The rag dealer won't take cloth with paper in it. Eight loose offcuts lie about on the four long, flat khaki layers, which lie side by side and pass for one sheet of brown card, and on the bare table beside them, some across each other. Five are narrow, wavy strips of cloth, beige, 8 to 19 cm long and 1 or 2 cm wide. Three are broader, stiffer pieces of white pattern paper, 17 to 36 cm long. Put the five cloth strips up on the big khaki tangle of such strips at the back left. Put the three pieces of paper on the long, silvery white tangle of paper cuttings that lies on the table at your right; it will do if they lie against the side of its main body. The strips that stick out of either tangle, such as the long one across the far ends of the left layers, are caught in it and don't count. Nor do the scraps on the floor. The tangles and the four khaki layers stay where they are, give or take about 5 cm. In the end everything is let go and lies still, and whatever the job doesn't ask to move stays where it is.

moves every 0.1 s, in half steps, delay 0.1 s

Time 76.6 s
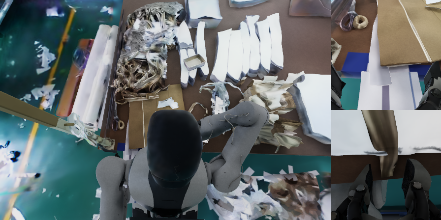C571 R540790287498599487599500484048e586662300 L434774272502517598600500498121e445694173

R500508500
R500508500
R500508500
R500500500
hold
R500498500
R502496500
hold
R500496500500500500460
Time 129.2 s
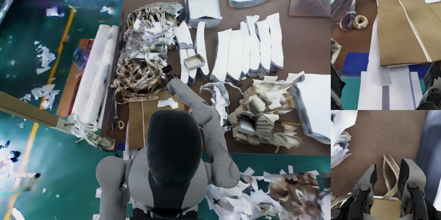C571 R511783417498570571590470532033e549702312 L434774272502517598600500498121e445694173

R497518496
R497514496
R496512499
R496514499
R497514496
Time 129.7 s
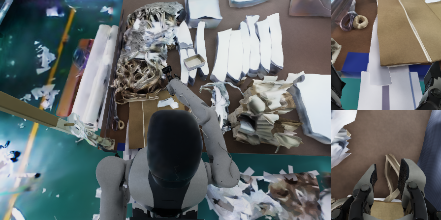C571 R511786417498571571590470532033e548705311 L434774272502517598600500498121e445694173

R497514496
R498514500
R496512499
R495508497
R497504496
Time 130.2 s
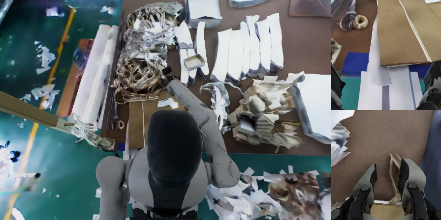C571 R511788417498571571590470532033e547707311 L434774272502517598600500498121e445694173

R498504498
hold
hold
hold
hold
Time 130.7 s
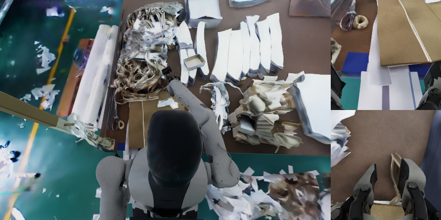C571 R511789417498571571590470532033e546707311 L434774272502517598600500498121e445694173

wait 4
R497502496495502505500
R497502492489504510500
R495504491488508514500
R497504490488508514500
R497506490488506512500
R500500500500500500500
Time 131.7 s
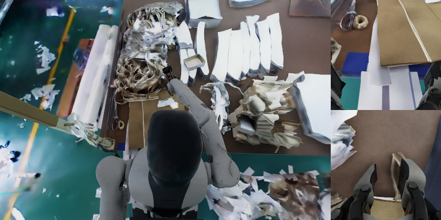C571 R509789415494576565593480531033e547707311 L434774272502517598600500498121e445694173

R500500500500500500500
hold
hold
hold
hold
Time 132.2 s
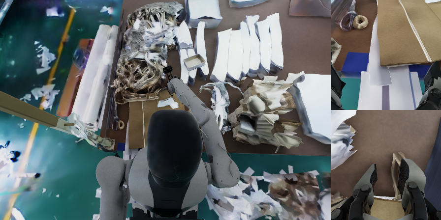C571 R509789415494576564593481531033e547708311 L434774272502517598600500498121e445694173

R497500496497502505500
R497502494495504507500
R497502496493504507500
R497504496493504507500
R497504494493504509500
R495506493493504509500
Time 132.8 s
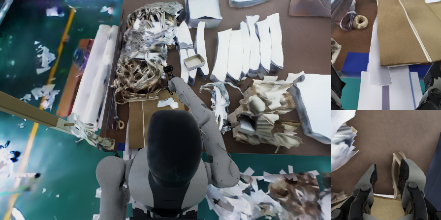C571 R508789414491579561595488529033e546708311 L434774272502517598600500498121e445694173

R497508492491504507500
R497508492491504507500
R495508493495502505500
R495508493
R497508492
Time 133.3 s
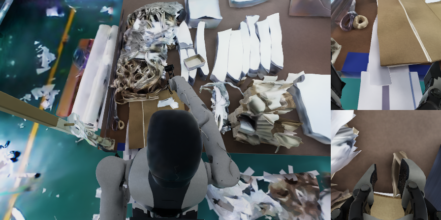C571 R508789414489581558596495526033e546709310 L434774272502517598600500498121e445694173

R497508492
R500500500500500500500
hold
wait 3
R496502499
R492504499500498498500
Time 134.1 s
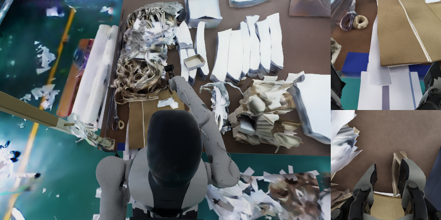C571 R508789414488581558596495527033e545709310 L434774272502517598600500498121e445694173

R488504500
R484504498500496498500
R483504496500496498495
R485504496500496498495
R488504498
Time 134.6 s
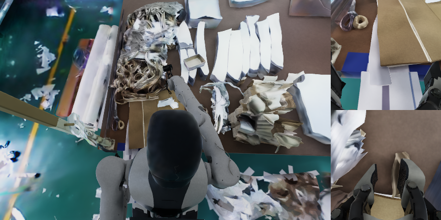C571 R505789414488581558596494529031e541712308 L434774272502517598600500498121e445694173

R490504497500498498500e476520485
R496492499
R498478500
R506470501500500500505
R518466501500500500505e554448524
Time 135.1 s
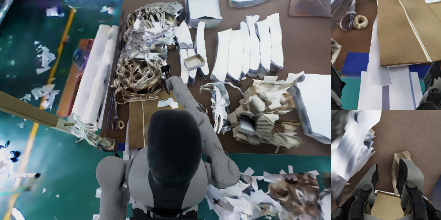C571 R502788413488582556595493530029e540711308 L434774272502517598600500498121e445694173

R523474503500500500516
R516482502500500500513
R516486502500500500508
R516486500
R514488502
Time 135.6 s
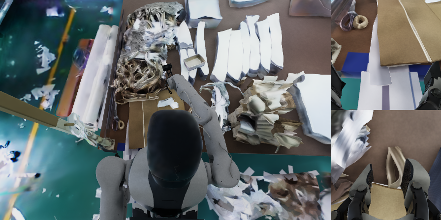C571 R506784412487582555595494531045e548704312 L434774272502517598600500498121e445694173

R511492504
R505494505
R503494504
R503494504
R505494505
R505496503
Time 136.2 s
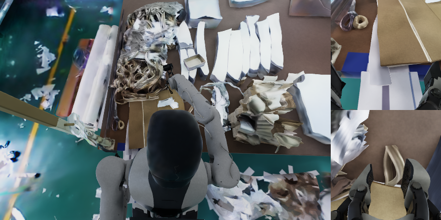C571 R507783411487582555595494531045e551702312 L434774272502517598600500498121e445694173

hold
hold
hold
hold
R503504504500502500489
R505510505500504500489
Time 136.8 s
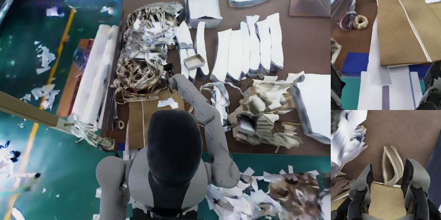C571 R507782412488582556595494530044e551702312 L434774272502517598600500498121e445694173

R502514502500504502493
R495512497
R500510500500504500489
R503512504500504500489
R500516502500504502493
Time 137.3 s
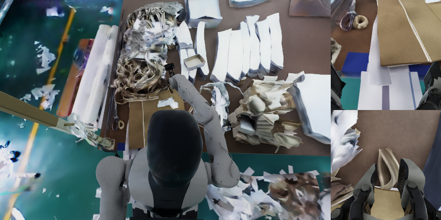C571 R509784414489581557596494526029e549704312 L434774272502517598600500498121e445694173

R500518498
R498518498
R496516499
R495516497
R497516496
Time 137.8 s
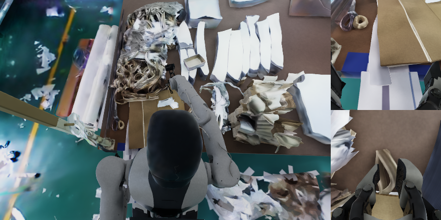C571 R509787414489581558597495525025e547708311 L434774272502517598600500498121e445694173

R497516496
R497516496
R495514497
R497514496
R500500500500500500500
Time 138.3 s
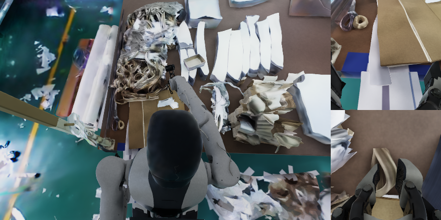C571 R509789415489581558597495525025e545710310 L434774272502517598600500498121e445694173

R500500500
hold
hold
R491506495500502500500
R489506496500504502500
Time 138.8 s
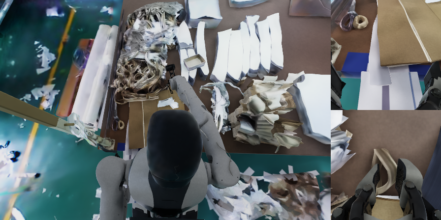C571 R510789415490581558597495524025e544711309 L434774272502517598600500498121e445694173

R485506494498506502500
R485504494498510502500
R481504495499510504500
R481504495499508504500
R485502496500506502500
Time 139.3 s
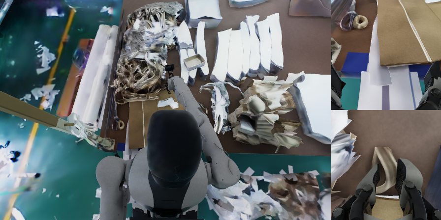C571 R507789415492581559599497517025e539714307 L434774272502517598600500498121e445694173

R487502496498506502500
R492490497
R496478499
R502472502500492498516
R506474499497484496516
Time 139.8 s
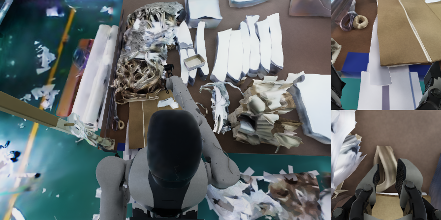C571 R505787414493581558599498515027e537713307 L434774272502517598600500498121e445694173

R522482499498490498524
R521488503502498498516
R510498499500500500509
R504496501
hold
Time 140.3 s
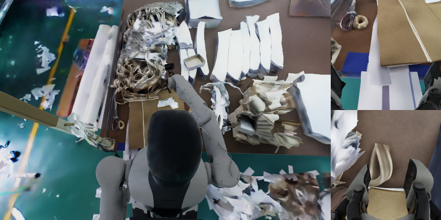C571 R507785413491582557598497520054e547706311 L434774272502517598600500498121e445694173

hold
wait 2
R496504499500494500500
R492506497502488500500
R493508497504488497500
R498510498502490498500
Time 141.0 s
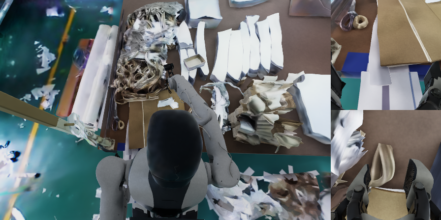C571 R506785413488581557597497525054e548706311 L434774272502517598600500498121e445694173

R496512499502492498500
R498514498502494498500
R495516495
R497516496
R498514498
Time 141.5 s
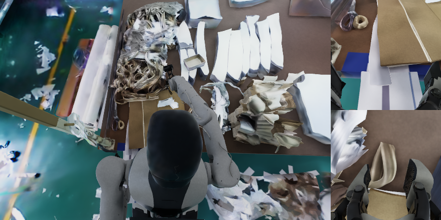C571 R506787413486580558595496529054e548707311 L434774272502517598600500498121e445694173

R498514498
R497512496
R497512496
R496510499
R496512499
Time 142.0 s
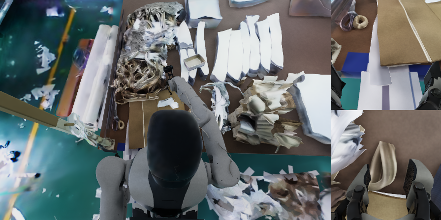C571 R506790413485580558595496529054e547709311 L434774272502517598600500498121e445694173

R495512497
R497508494
R500500500500500500500
hold
hold
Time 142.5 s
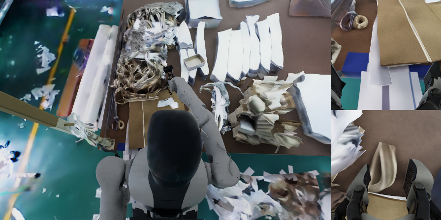C571 R506790414486580559596496529054e546710310 L434774272502517598600500498121e445694173

R495504497
R495504497
R495502497
hold
hold
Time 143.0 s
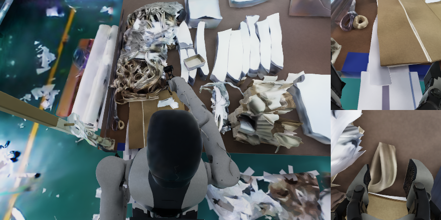C571 R506790414486580558596496529054e546710310 L434774272502517598600500498121e445694173

hold
hold
R500500500500500500460
R500500500500500500460
R500502500500500500460
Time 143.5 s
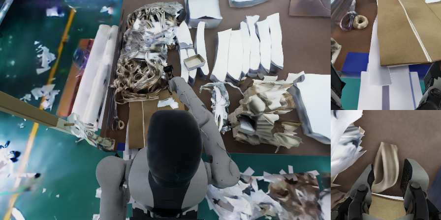C571 R506790414486580558596496529032e546710310 L434774272502517598600500498121e445694173

R500502498500500500478
R500502498500500500484
R500502498500500500484
R502502498500500500484
hold
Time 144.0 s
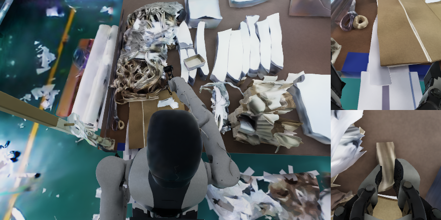C571 R506790414486580559596496529017e546710310 L434774272502517598600500498121e445694173

hold
hold
hold
R502488500
R502474500
R504458501
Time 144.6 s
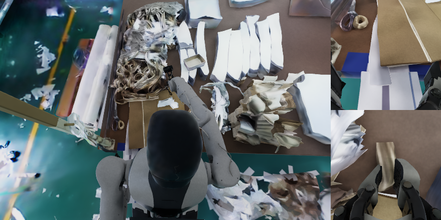C571 R506789413486580558595496529017e548708311 L434774272502517598600500498121e445694173

R507450505
R507450507
R505452507
R505468507
R503484508
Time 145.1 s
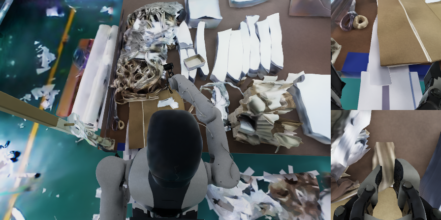C571 R506780412485580558595496529017e553700313 L434774272502517598600500498121e445694173

R503494504
R503494504
R503494504
R503492508
R501494504
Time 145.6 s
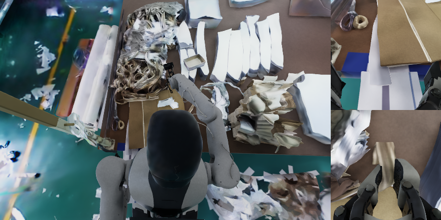C571 R506780413486580558596496529017e553700313 L434774272502517598600500498121e445694173

R500496502
hold
hold
hold
hold
R498472500502498502490
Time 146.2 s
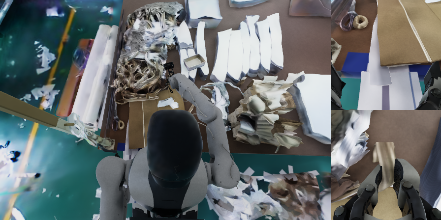C571 R506779413486580559596496529017e554698313 L434774272502517598600500498121e445694173

R496446501507496503490
R499410504511494506490
R498392502513492508490
R498382502513492508490
R496384503513492508490
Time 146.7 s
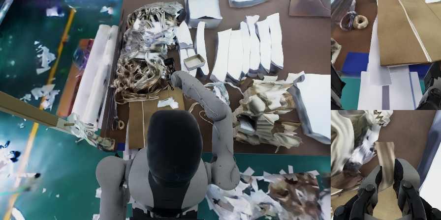C571 R505761413479574564594497534017e562688313 L434774272502517598600500498121e445694173

R484398504513492508490
R472410504511494508490
R454438501511488508490
R442458502515484508490
R436486501515484506490
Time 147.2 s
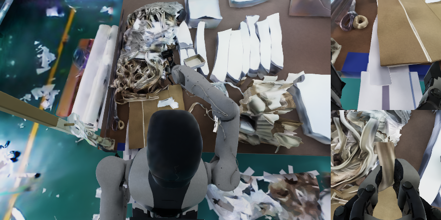C571 R499739414468564570591500541017e567678311 L434774272502517598600500498121e445694173

R427500501513482508490e481530507
R427512499513482508490e477538509
R431516500511484508490
R431526498509486505490
R431530498507490503490
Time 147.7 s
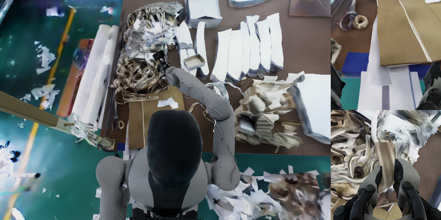C571 R482738415454552572584500554017e561684312 L434774272502517598600500498121e445694173

R435540495502494502490
R438546493
R463532493
R467530493
R471528498
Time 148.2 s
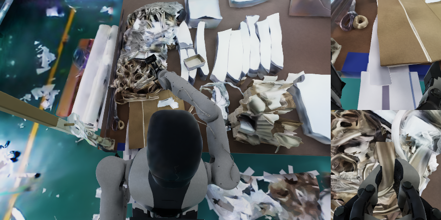C571 R470746415451550571582500557017e550692313 L434774272502517598600500498121e445694173

R465532493
R473524494
R479520497
R483518496
R483518494
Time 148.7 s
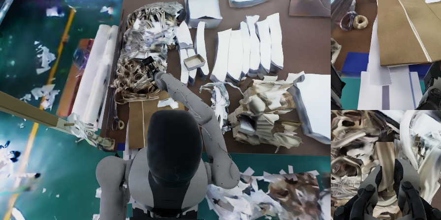C571 R464751415451550572582500557017e544697311 L434774272502517598600500498121e445694173

R485516494
R485514496
R485514496
R485514496
R489514496
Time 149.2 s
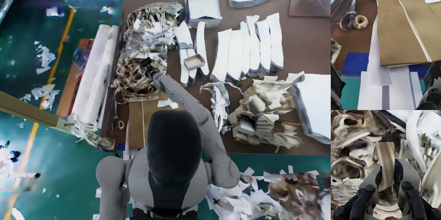C571 R461753415451550572582500557017e540700310 L434774272502517598600500498121e445694173

R493510495
R495506495
R495504497
R498502498
R498504498
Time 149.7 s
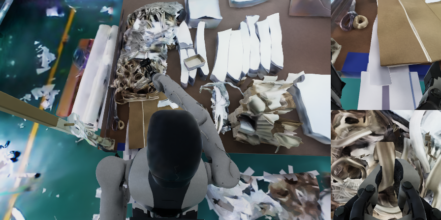C571 R461754415451550571582500557017e538701310 L434774272502517598600500498121e445694173

R497504496
R497504496
hold
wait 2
R496504499
R493508497
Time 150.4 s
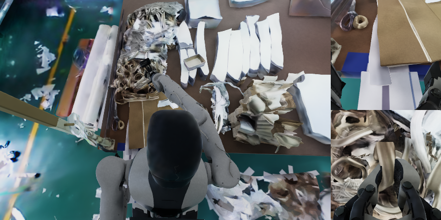C571 R460754415451550571582499557017e538701309 L434774272502517598600500498121e445694173

R491512493
R491514493
R489516492
R491516491498500500525
R493514491498498500525
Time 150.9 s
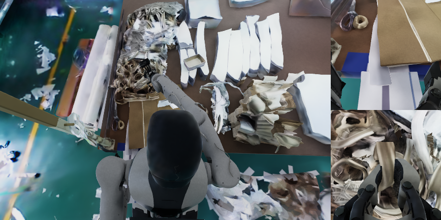C571 R459755415451549572583499556018e536702309 L434774272502517598600500498121e445694173

R497512492498498498520
R504512497
R504512497
R504512497
R504510497
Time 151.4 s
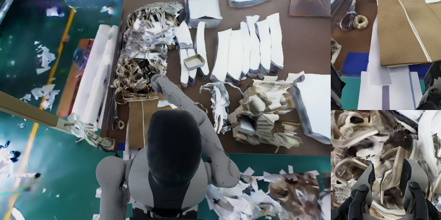C571 R458755414451549572582499557039e536702309 L434774272502517598600500498121e445694173

R504510497
R504510497
R504510497
R504510497
R504510497
R504510497
R504510497
R504510497
R504510497
R504510497
R504510497
R504510497
R509504495
R517498491
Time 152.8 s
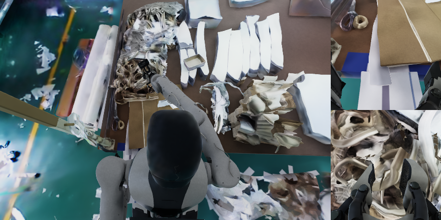C571 R458755414451549572582499557040e537702309 L434774272502517598600500498121e445694173

R523488491
R525480492
R524460482
R525444474
R521450463501494496500
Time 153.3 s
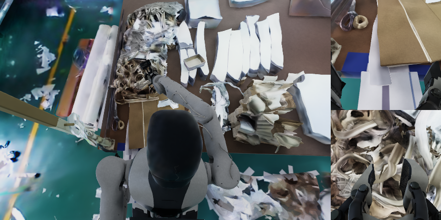C571 R462751409451551571582499557040e546694312 L434774272502517598600500498121e445694173

R520468455500488488500
R515486451499482478500
R515494451500478474500
R513498452500476472500e520464495
R513500454500476472500e515466494
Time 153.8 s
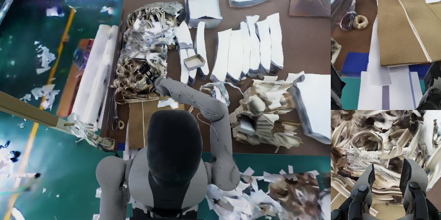C571 R465747398450559564573489567040e555682312 L434774272502517598600500498121e445694173

R509498454500478474500
R509500452500478472500
R509502450500476472495
R507502450500476472495
R507506452500476472495
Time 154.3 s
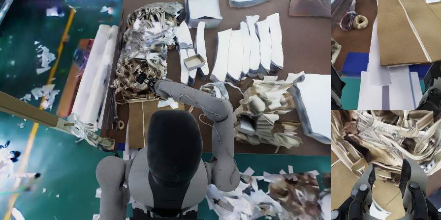C571 R468750383456573552550472582037e556673310 L434774272502517598600500498121e445694173

R505508453502474473500
R507516452500476472500
R507520454500476472500
R504526459500476472500
R505532463500476472500
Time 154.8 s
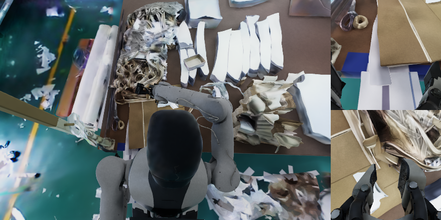C571 R471755371466584542523464590034e552667307 L434774272502517598600500498121e445694173

R501538467500474472495
R502540473500476472495e472518502
R500542484501482478500e479530507
R492542487498488486500
R493536491499490490500
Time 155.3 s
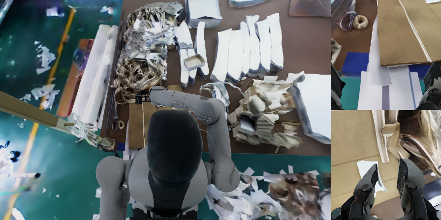C571 R472765364479591537496462592030e546669307 L434774272502517598600500498121e445694173

R495520497499494494500
R496514503
R495514507e508526511
R495516505e510530511
R494514503
